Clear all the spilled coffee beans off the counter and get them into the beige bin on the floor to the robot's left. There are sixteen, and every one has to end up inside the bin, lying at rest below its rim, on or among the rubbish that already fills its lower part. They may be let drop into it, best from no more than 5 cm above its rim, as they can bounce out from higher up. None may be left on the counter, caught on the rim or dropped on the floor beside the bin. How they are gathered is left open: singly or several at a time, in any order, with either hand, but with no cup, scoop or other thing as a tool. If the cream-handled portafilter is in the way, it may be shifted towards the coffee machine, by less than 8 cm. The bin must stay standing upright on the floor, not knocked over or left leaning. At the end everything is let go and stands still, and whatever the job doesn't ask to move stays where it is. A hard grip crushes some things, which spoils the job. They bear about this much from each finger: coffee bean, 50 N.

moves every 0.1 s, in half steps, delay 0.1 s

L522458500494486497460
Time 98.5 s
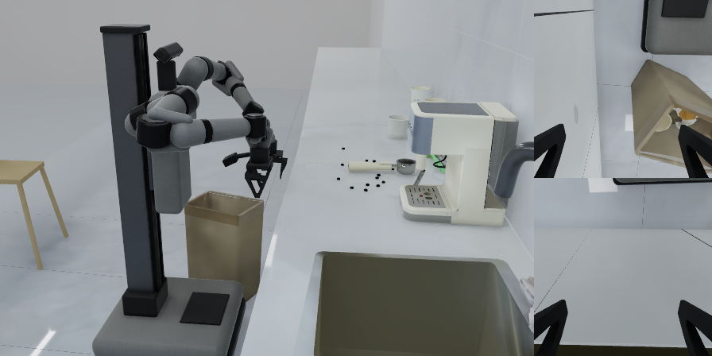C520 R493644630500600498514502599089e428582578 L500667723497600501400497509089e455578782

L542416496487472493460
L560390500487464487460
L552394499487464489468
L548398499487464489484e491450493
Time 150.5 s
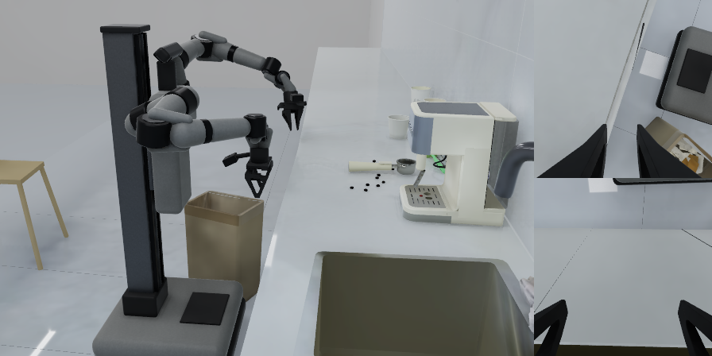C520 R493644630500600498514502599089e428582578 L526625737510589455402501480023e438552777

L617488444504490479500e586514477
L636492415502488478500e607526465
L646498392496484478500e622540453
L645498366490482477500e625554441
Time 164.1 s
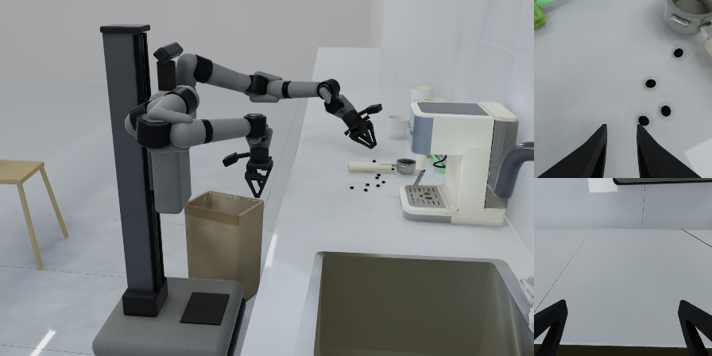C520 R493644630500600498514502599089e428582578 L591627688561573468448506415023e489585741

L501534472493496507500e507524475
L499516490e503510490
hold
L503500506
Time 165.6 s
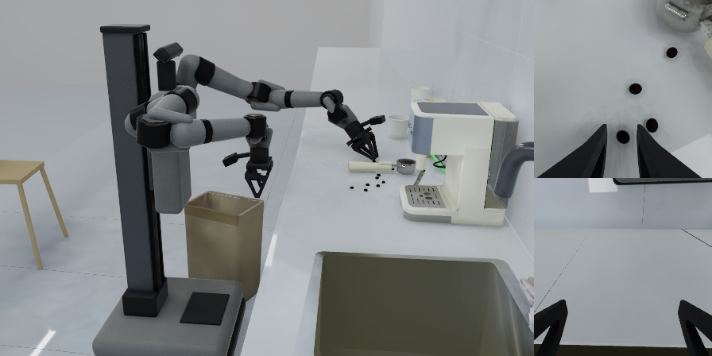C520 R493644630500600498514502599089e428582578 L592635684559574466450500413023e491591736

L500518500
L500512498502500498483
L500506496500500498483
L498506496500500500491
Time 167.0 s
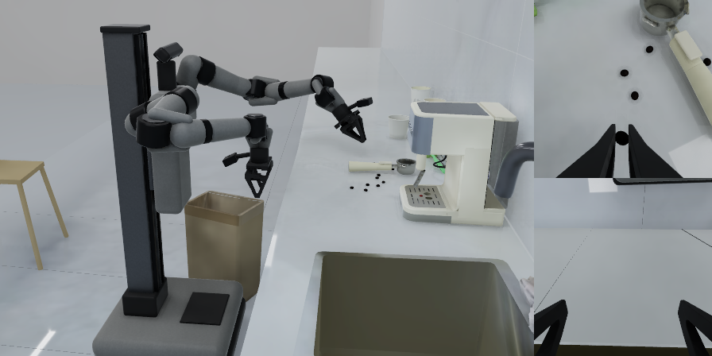C520 R493644630500600498514502599089e428582578 L582621687560572466450500413010e488589748

hold
hold
L500496502
hold
hold
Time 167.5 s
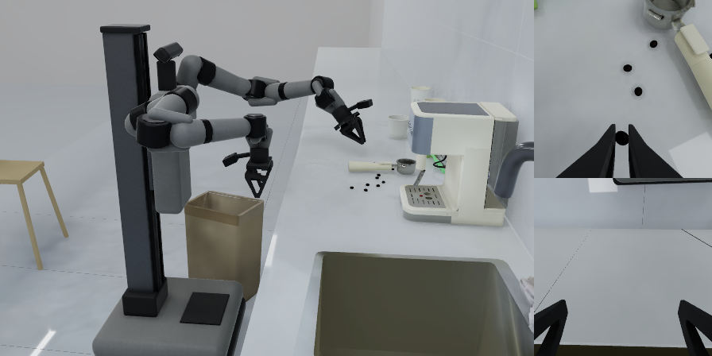C520 R493644630500600498514502599089e428582578 L581622688559573466450500413010e488590749

hold
L492496503504504500490e496492504
L469492509514514501490e490472521
L430492523530526503504e476446541
L396484545541532508500e460420558
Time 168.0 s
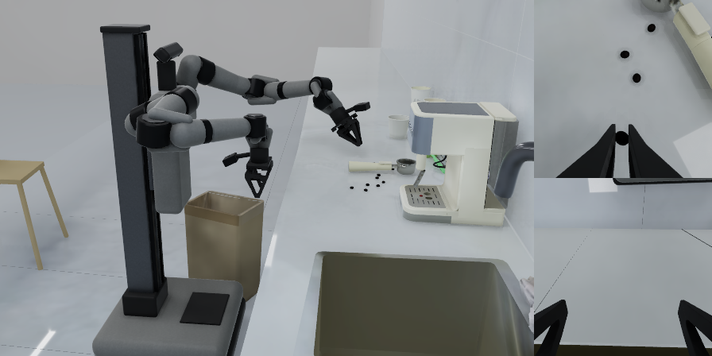C520 R493644630500600498514502599089e428582578 L577624689556577469445506417010e486586751

L361494577548534517500e439402569
L331514612553530527490e417396575
L305526639550522537490e397398575
L288526647543512544504e384408566
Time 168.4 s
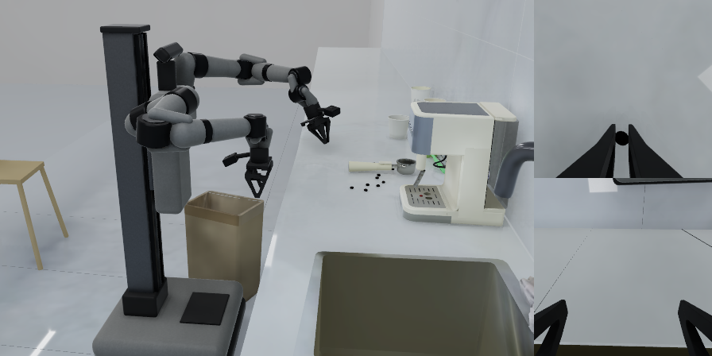C520 R493644630500600498514502599089e428582578 L546627705536592487425520437010e474570763

L287520637535502545500e381422557
L304512609524498542500e390442542
L341504575513496533490e409462530
L400496541506498519490e440478518
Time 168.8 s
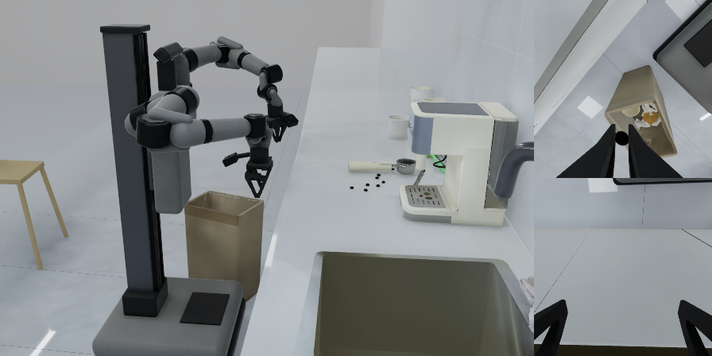C520 R493644630500600498514502599089e428582578 L506633730506600508419509443010e454556774

L457496513503498508504e473490507
L490498499
L498500496
L500498498498502500490
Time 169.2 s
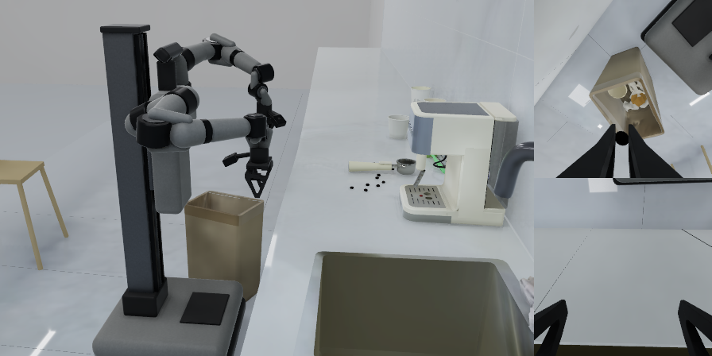C520 R493644630500600498514502599089e428582578 L496633733499599510419505442010e447554775

hold
L498498498500500500504
hold
hold
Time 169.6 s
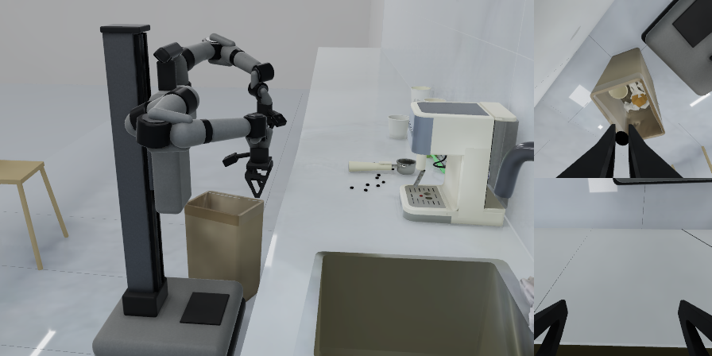C520 R493644630500600498514502599089e428582578 L497632733499600510419505442010e447554775

L505520508500500502490e506508501
L509578531507496507490e530528499
L499656564516494518504e556556496
L470728602525496528500e576588492
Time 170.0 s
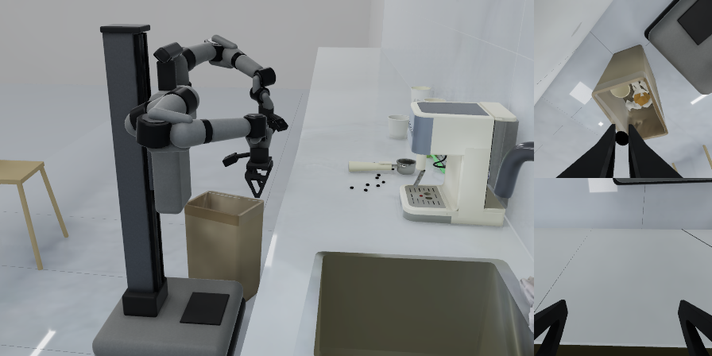C520 R493644630500600498514502599089e428582578 L498641738497599514420505441010e450558775

L433756624533506531500e577610488
L390756638538522532490e569626485
L363730635536536532490e552632480
L361684617527542529504e534622480
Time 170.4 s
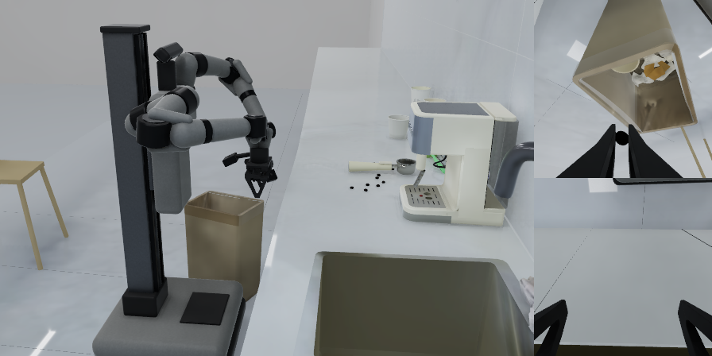C520 R493644630500600498514502599089e428582578 L483689764480590539414503449010e463577773

L386632586519540524500e520600482
L429578548508528515500e509564487
L477532514502512504490e503526494
L506508499
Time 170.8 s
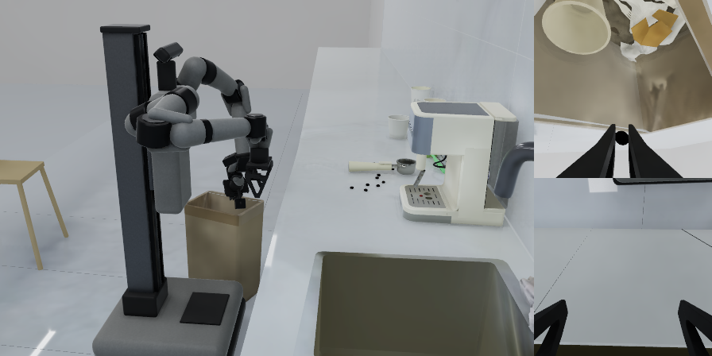C520 R493644630500600498514502599089e428582578 L461712781475581554405492468010e467595770

L508502499500500498504
L506502501
L506502501
L502502500500500498490
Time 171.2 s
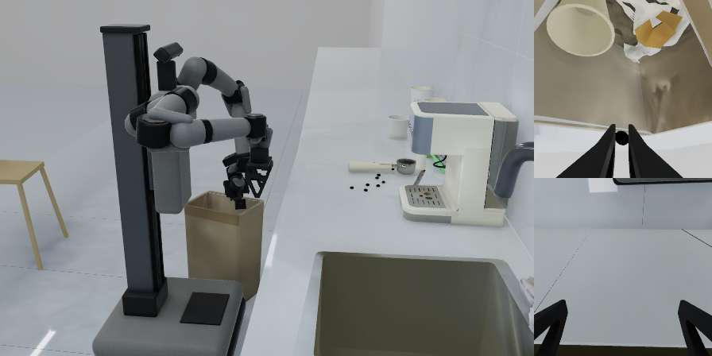C520 R493644630500600498514502599089e428582578 L462713781477581554405493469010e468595770

hold
L502500500500500500504
hold
hold
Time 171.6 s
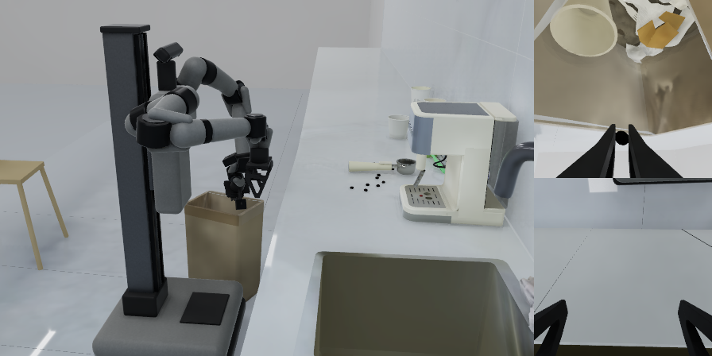C520 R493644630500600498514502599089e428582578 L463713781478581554405494470010e468595770

L498500500500500500490
hold
L500460500500500500515
L500420500500500500515
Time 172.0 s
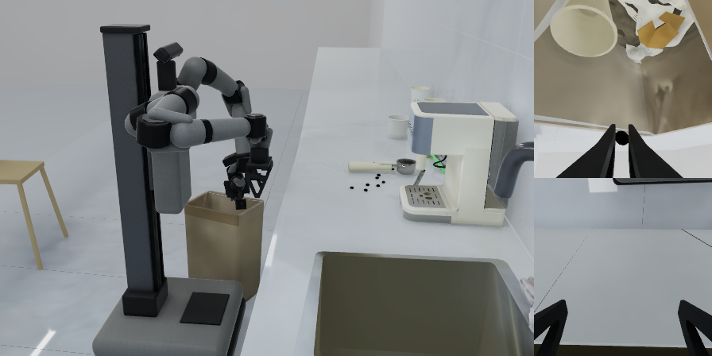C520 R493644630500600498514502599089e428582578 L463712780478581554405494470010e467593770

L526402479491492493513
L548410461484486484500
L563416445478484480500e453422527
L562418439476482480500e448432524
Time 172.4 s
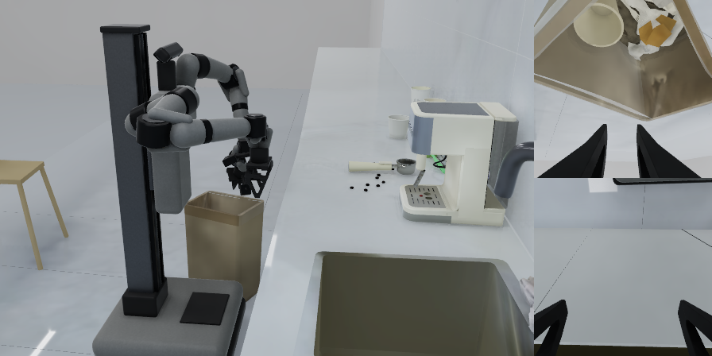C520 R493644630500600498514502599089e428582578 L468696774480587546406497465023e462579773

L559418448478482480500
L555418448480482482500
L556418442478482482500
L560416439476484480500
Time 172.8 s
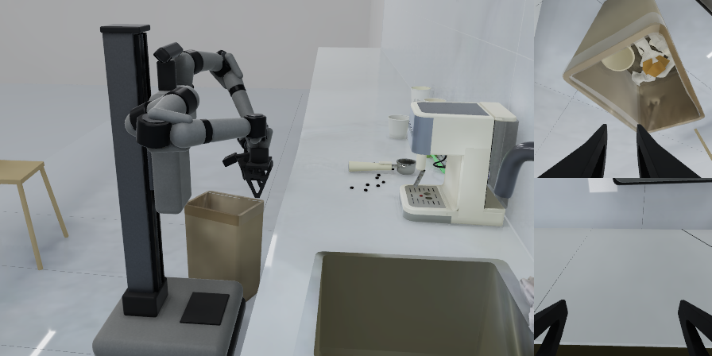C520 R493644630500600498514502599089e428582578 L480681762487595529411502454023e454567777

L556418442476484480500
L556420442478482480500
L558420440478482480500
L558420440478484480500
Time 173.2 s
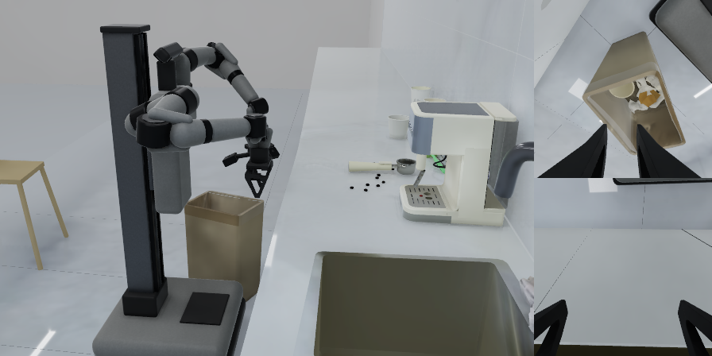C520 R493644630500600498514502599089e428582578 L492665750497599512419505442023e447560777

L556420442478484480500
L558420442478484480500
L558420442478484480500
L558420442478484480500
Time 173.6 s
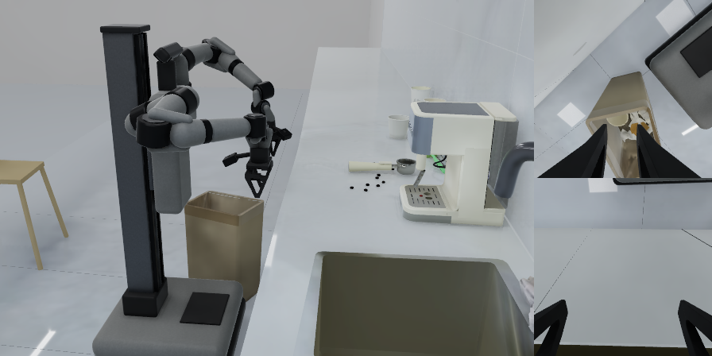C520 R493644630500600498514502599089e428582578 L504649737510599496427504432023e445556777

L561420445478484480500
L561420445478482480500
L560420443480484480500
L560420441480484480500
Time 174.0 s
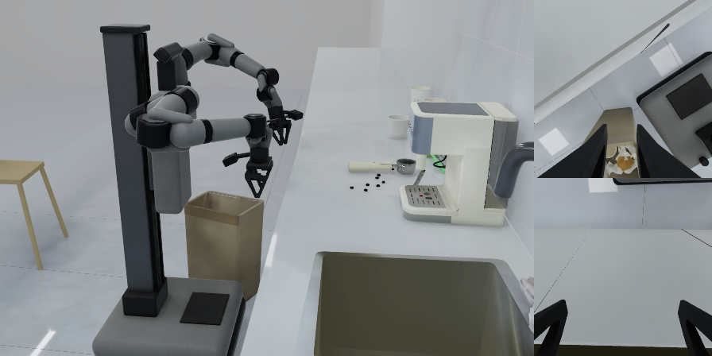C520 R493644630500600498514502599089e428582578 L516633725524595481436501423023e444554776

L537452466489490487500
L513484491
L498502504
L499504506
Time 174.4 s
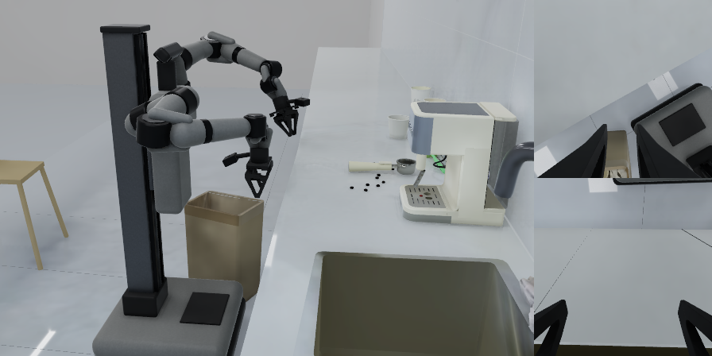C520 R493644630500600498514502599089e428582578 L522624719533591475440500420023e446552775

L499504506
L499504506
L500502504
L500502504
hold
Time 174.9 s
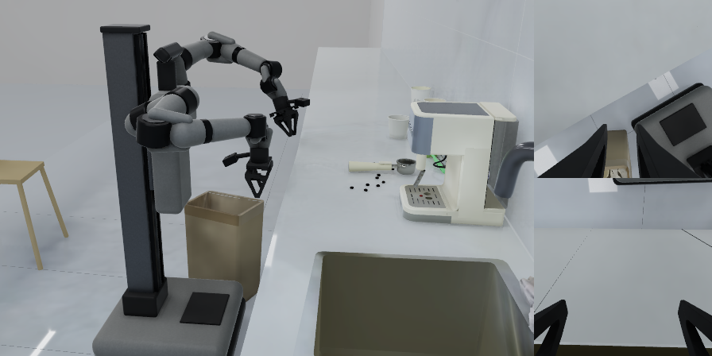C520 R493644630500600498514502599089e428582578 L522625719533591476440500420023e446552774

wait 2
L510500497e508502497
L537494492501504494500e525506491
L574488478505510485500e550512483
L606484459504514481500e575522472
